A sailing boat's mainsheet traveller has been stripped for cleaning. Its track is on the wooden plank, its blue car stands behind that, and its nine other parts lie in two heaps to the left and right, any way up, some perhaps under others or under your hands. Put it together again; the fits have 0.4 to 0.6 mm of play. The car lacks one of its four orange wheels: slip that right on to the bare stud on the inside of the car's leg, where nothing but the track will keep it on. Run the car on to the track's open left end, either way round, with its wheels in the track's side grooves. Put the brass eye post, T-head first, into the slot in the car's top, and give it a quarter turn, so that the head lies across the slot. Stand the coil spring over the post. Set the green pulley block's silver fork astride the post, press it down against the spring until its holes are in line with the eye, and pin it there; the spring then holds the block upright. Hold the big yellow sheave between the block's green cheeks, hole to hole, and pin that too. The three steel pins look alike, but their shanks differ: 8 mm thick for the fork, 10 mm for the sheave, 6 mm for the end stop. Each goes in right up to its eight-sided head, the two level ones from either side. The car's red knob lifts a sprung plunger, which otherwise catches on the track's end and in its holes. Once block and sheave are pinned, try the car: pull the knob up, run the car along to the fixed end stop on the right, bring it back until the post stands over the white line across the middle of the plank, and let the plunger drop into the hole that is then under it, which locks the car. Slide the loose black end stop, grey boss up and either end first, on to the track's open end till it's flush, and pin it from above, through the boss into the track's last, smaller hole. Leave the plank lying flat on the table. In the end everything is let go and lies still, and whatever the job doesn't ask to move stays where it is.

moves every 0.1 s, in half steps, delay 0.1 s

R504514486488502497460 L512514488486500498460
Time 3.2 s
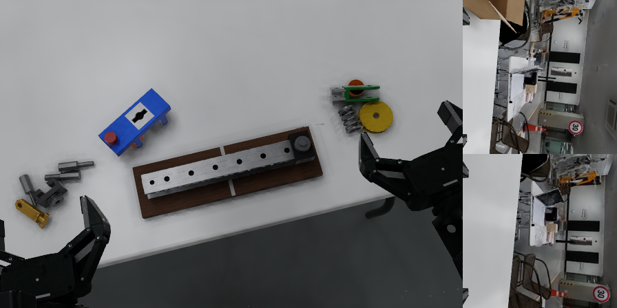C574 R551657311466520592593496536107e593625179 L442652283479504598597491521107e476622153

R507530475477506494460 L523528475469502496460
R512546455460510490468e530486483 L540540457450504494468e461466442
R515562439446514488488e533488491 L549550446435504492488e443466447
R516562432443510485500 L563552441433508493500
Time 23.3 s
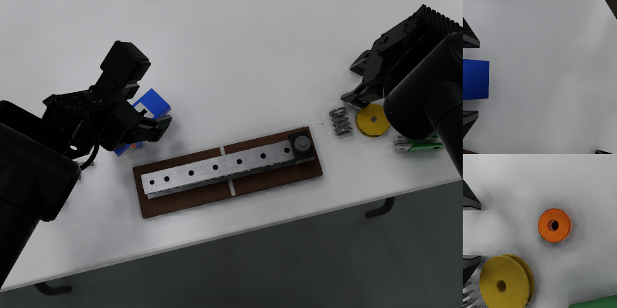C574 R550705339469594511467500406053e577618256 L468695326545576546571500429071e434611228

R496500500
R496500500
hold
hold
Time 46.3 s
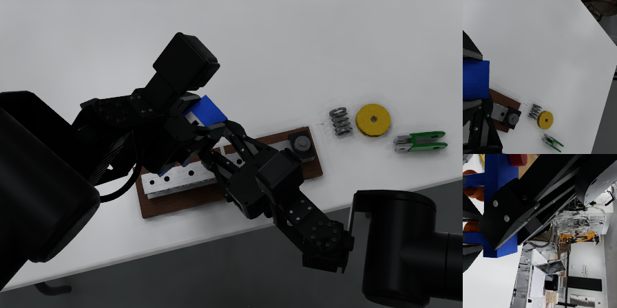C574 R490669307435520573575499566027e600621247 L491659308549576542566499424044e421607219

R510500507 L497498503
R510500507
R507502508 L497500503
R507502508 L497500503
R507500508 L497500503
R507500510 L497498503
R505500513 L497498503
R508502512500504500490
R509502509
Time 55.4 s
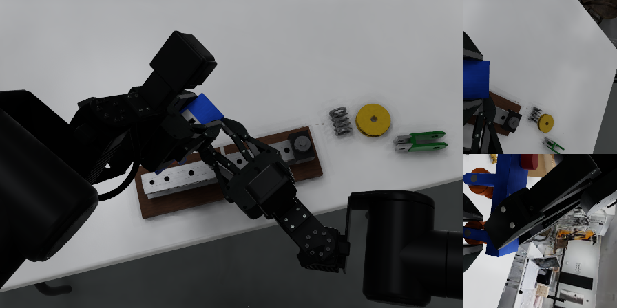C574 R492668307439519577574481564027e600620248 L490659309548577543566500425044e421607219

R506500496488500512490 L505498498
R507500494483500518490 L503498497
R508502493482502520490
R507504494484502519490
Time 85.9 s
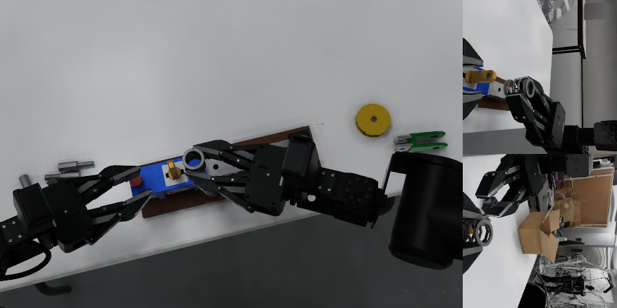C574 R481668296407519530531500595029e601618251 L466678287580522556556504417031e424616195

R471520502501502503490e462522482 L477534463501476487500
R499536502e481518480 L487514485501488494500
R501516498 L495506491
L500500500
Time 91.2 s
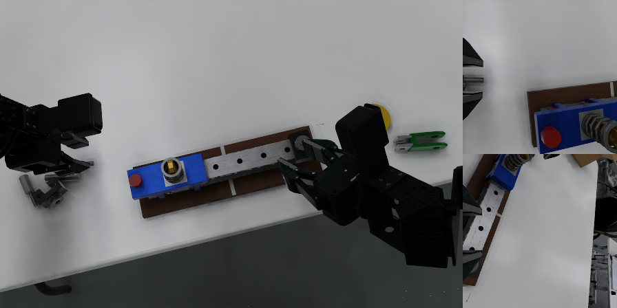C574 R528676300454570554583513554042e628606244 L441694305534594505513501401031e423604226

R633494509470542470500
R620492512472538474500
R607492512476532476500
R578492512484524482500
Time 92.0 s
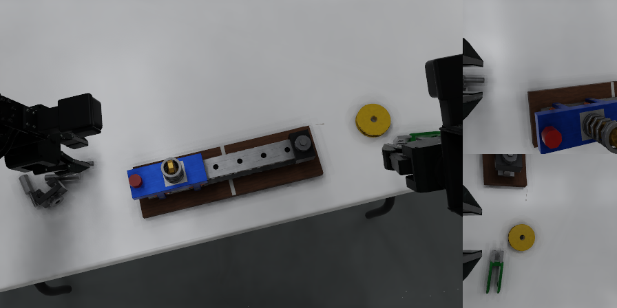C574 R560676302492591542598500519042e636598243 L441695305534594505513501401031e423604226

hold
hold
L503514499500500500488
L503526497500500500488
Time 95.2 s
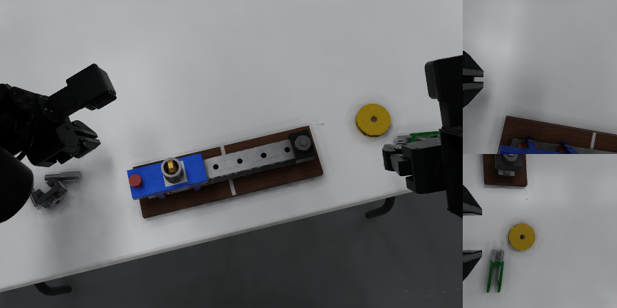C574 R560675301493590542598499519042e636598243 L445695312527594520556502417008e428608225

L547500542500434496493
L543504540502440496493
L537514535502444496493
L527530517500466496493
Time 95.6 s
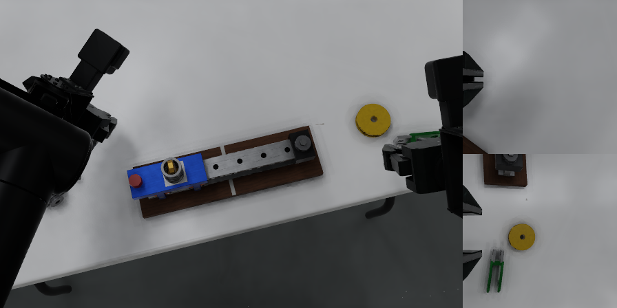C574 R560675301493590542598499519042e636598243 L451696321515594531587503451008e439614229

L520542505498488495493
L503530497
L502506501
L502496505
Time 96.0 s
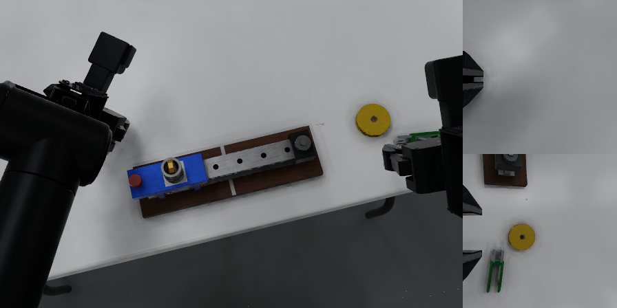C574 R560675301493590542598499519042e636598243 L454702321515594531589500455008e446615231

L501498503
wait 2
L499504502
L499510502500498500493
L499514502
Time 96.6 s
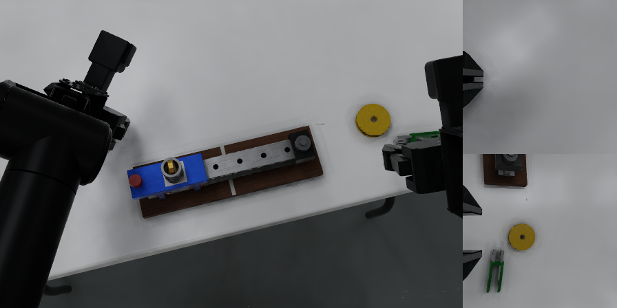C574 R560675301493590542598499519042e636598243 L453702321515594531590500456008e446615232

L502514501
L500510500
L500506500
L499504502
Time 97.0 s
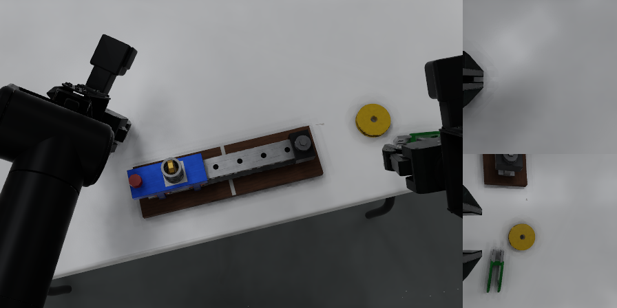C574 R560675301493590542598499519042e636598243 L453705321515594531590500456008e447615232

L501504503
L500504500
L500500500
hold
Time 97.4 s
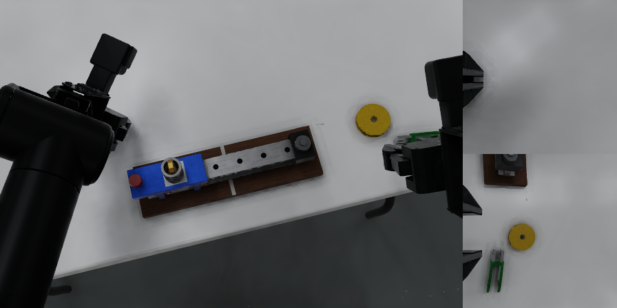C574 R560675301493590542598499519042e636598243 L453705322515594531590500456008e448615233

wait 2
R507506503493514506506 L500500500500500500531
R515512507489528510506 L500500500500500500531
R526520516483548514500 L500500500500500500524
R529524518476562518500 L500500500500500500507
R532526521476566518500 L500472500
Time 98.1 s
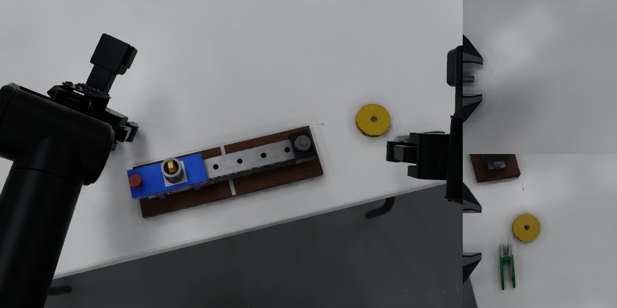C574 R564679303495595531599510486047e635600241 L453705322515594531590500456037e446615232

R530526521476566520500 L499446497
R531528519476566520500 L483444470514500493500
R533528520476566520500 L467458438526500488500
R531528519476566520500 L456492424519498491500
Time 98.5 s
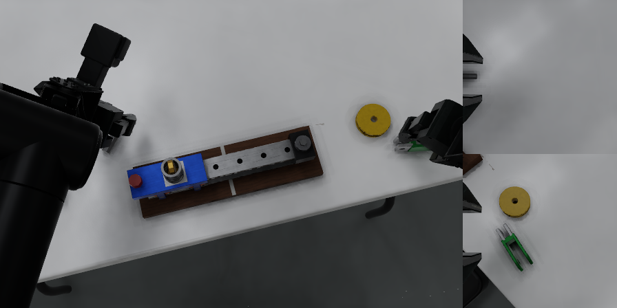C574 R570684306492598516578516440047e632605239 L452693318520589540590500456038e440617223

R532526521476566520500e474534486 L467508438513500495500
R530526521476566520500e471536487 L485510466506500496500
R531526519474568519500 L491508482
R529524518476562518500
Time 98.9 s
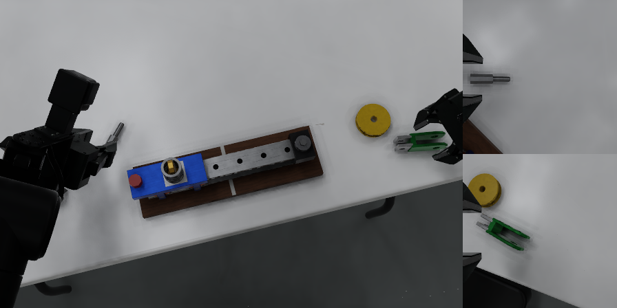C574 R576690310483598503539509408047e627611237 L448694310522586545590500456038e434620209

R525520518479556517500
R520516514485542513500
R513510510491528509500
R506506505496516505500
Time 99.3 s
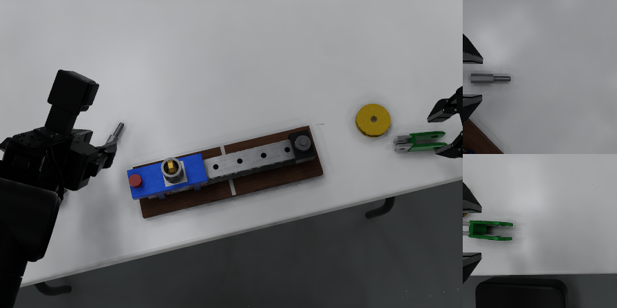C574 R580693312474597498509501400047e623614237 L448694310522586545590500456038e434620209

R503502503
hold
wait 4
R497514501 L503512503
R495528502 L503526508
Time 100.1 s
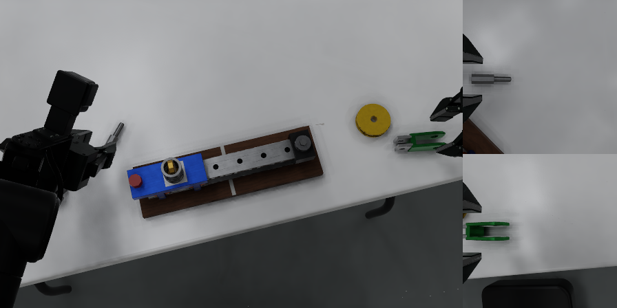C574 R581694313473596498505500400047e622615237 L447695310522586546590500456038e435621209

R493538501497500501500 L507538510
R492542503 L510542511
R494534504 L509536509
R495526502 L507526508
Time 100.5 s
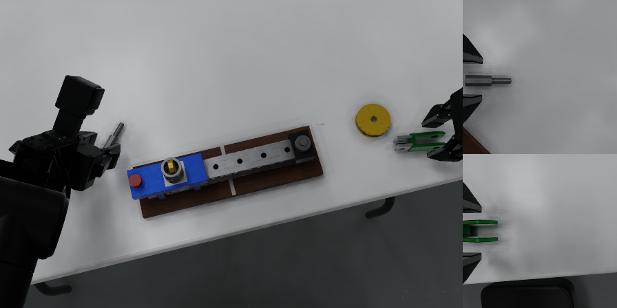C574 R579702313473596497505498400047e619617238 L448703311522586546590500456038e437621211

R497512503 L504512506
R497504501 L505502504
L503500503
L504500502
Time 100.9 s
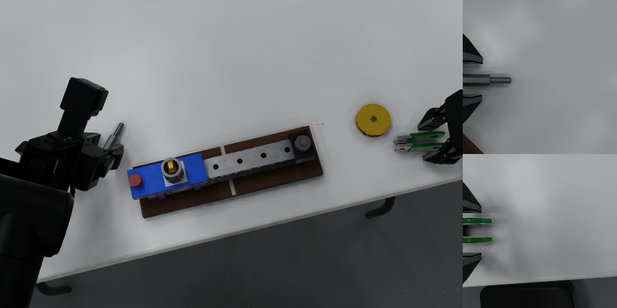C574 R579704313473596497505498400047e618617239 L449704312522586546590500457038e438621213

hold
L504500502
hold
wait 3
R499500502500500500460 L500500500499500502463
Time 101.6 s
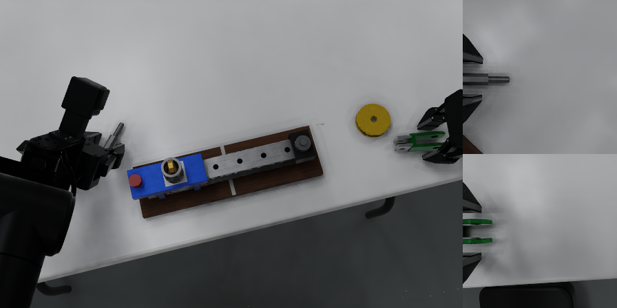C574 R579704313473596497505499400047e618617239 L449704312522586546590500456038e438621213

R499500502500500500460 L500500500499500502463
R500500500500500500465 L502498501500500500476
R501500498500500500477 L501498503500500500488
R500500500500500500477 L501498503500500500488
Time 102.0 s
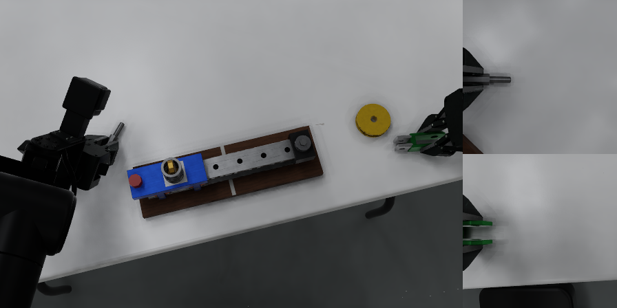C574 R579704313473596497505499400024e617617239 L449704312521587545590500456014e438621213

R500500500500500500477 L500500500500500500488
hold
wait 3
R500472500 L501476498
R500444500 L501450498
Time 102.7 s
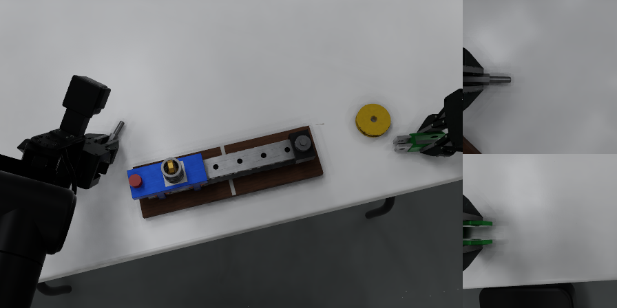C574 R579702313473596498505499400024e618617239 L450703312522587544590500456014e436620212

R465430495511480490490 L500430485502522501490
R429430487524462480490 L503424464502544501490
R395444475528448478490 L501440445501558503490
R392456472530446474490 L504452440501564503490
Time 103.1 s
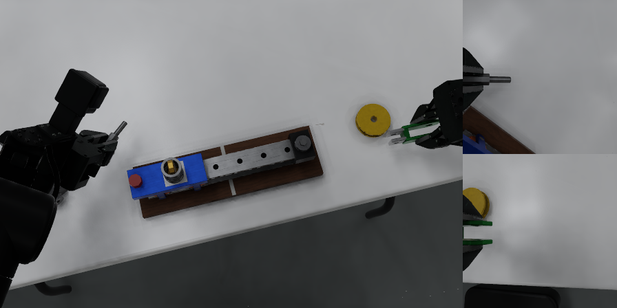C574 R568689312485599508528512405024e620616238 L452689306534586538575500434014e427615208

R386458474530444474490 L503460437499566502490
R381458476531444475490 L503456442501566503490
R382458478534444474490 L511460452500556504490
R382458474532446473490 L524466463501548503490
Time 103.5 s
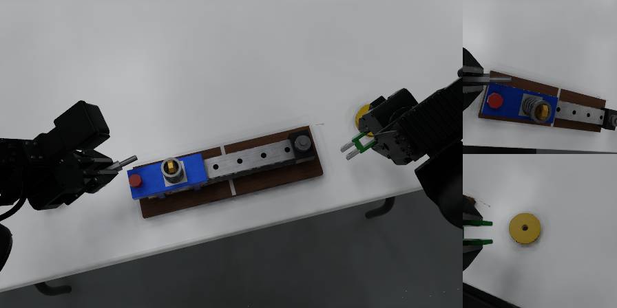C574 R545680308498595530566524429024e614617242 L455681293547586518537499407014e416607205

R381456476537450473490 L537478486502528501490
R379456477540450475490 L536492503501508503490
R378456474542452475490 L526496505
R380456478544456476490 L512496503
